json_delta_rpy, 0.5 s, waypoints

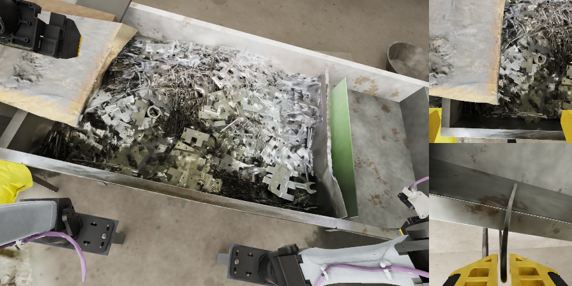R 142 -605 173, -10 -13 -99, 31 -95 10, 4. L 278 299 415, 50 2 -87, 2 -100 -1, 93. Camera 0 5 752, 43 -8 -90, 17 -97 17

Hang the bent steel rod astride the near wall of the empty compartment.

{"right": {"position": {"x": 8.4, "y": 12.6, "z": -32.1}, "rotation": {"roll": 9.8, "pitch": -4.0, "yaw": 1.2}, "grip": 0.00}, "left": {"position": {"x": 0.0, "y": 0.0, "z": 0.1}}}
